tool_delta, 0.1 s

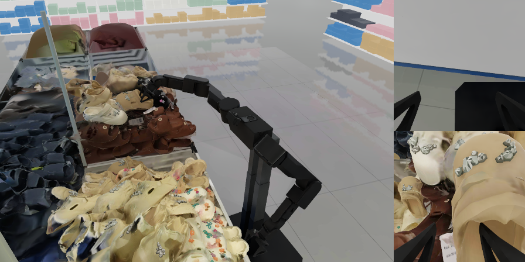R -384 954 1861, -69 68 -26, -35 0 94, 57. L 299 1478 1061, -66 70 -27, -39 0 92, 99. Base. Camera 2191, 0 55 84, 100 0 0

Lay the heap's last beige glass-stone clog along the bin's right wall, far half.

R500501502500500500461 L500500500500500500499 B500500500
